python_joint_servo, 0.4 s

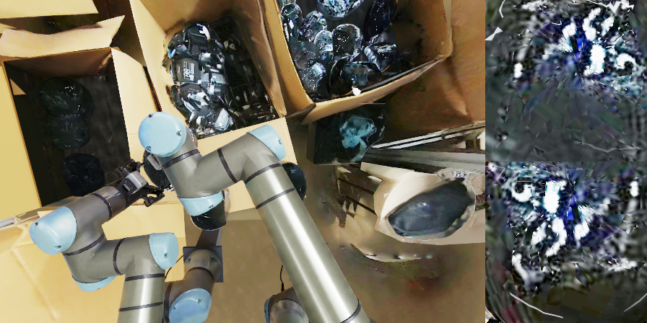R joints 116 -62 86 -111 -82 80, 500 215 452, -11 12 -99, 80 59 -2, 88. L joints 97 -93 131 -138 -105 239, 413 333 452, 18 -24 -95, -80 -60 0, 88. Camera 530 49 1089, -13 -1 -99, -3 -100 1
right.servo_j([2.023, -1.083, 1.507, -1.945, -1.426, 1.397])
right.gripper.move(0.088)
left.servo_j([1.686, -1.622, 2.292, -2.409, -1.832, 4.168])
left.gripper.move(0.088)

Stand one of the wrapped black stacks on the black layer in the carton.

right.servo_j([2.064, -1.051, 1.457, -1.935, -1.420, 1.436])
left.servo_j([1.758, -1.600, 2.266, -2.391, -1.855, 4.249])
